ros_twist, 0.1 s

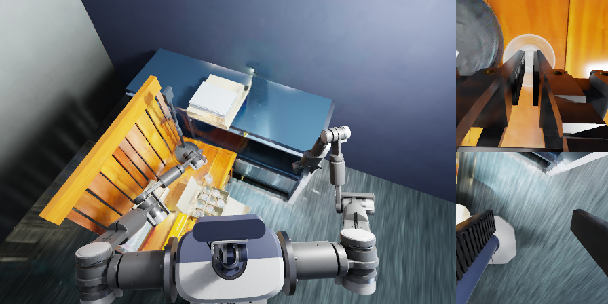R 461 -414 294, 0 2 -100, -2 -100 -2, 73. L 692 128 60, 39 -15 -91, -37 -93 -1, 9. Camera -85 8 1479, 50 -3 -86, -5 -100 0

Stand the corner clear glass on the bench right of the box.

right_twist: {linear: {x: 0.000, y: 0.000, z: 0.000}, angular: {x: 0.00, y: 0.00, z: 0.00}}
right_gripper: {position: 0.074}
left_twist: {linear: {x: -0.002, y: 0.006, z: -0.002}, angular: {x: 0.00, y: 0.00, z: 0.00}}
left_gripper: {position: 0.008}
